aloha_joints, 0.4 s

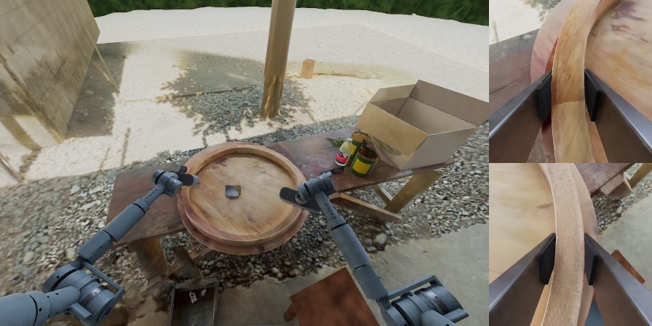R joints 140 -90 -112 -65 -7 81 45, 640 -238 125, 44 -20 -88, -42 -91 0, 31. L joints -129 -93 118 -60 5 49 -23, 788 267 122, 62 -9 -78, -15 -99 -1, 34. Base. Camera 125 1 907, 70 0 -71, 0 -100 0
[-2.248, -1.620, 2.067, -1.040, 0.083, 0.847, -0.404, 0.39, 2.445, -1.577, -1.950, -1.143, -0.121, 1.411, 0.782, 0.35, 0.000, 0.000, 0.000]

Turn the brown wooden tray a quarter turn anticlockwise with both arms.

[-2.173, -1.633, 2.056, -1.150, 0.187, 0.920, -0.501, 0.00, 2.465, -1.547, -1.941, -1.120, -0.055, 1.369, 0.684, 0.00, 0.000, 0.000, 0.000]
